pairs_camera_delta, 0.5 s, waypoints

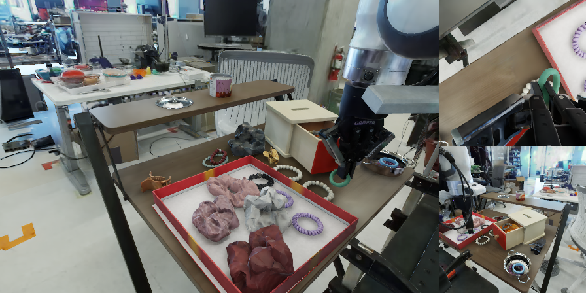R 237 47 479, -2 90 44, -99 5 -15, 8. Camera 336, 4 -89 -46

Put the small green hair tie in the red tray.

position x=-96 y=+56 z=-72 rotation rx=+1.4 ry=-0.3 rz=+0.9 grip=-8
